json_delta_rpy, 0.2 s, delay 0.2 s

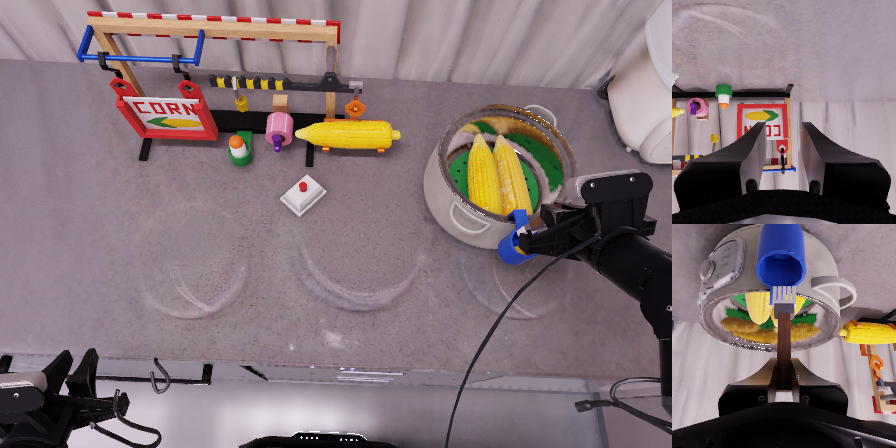R 401 -305 243, 73 12 -67, -18 98 -2, 11. L 193 325 181, 82 10 -56, -10 99 4, 26. Camera 139 0 772, 40 -1 -91, 3 -100 2

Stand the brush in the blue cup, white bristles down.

{"right": {"position": {"x": 0.4, "y": -0.6, "z": 0.0}, "grip": 0.00}, "left": {"position": {"x": -0.1, "y": 0.6, "z": 0.1}, "rotation": {"roll": 0.2, "pitch": -0.1, "yaw": -0.1}, "grip": 0.31}}
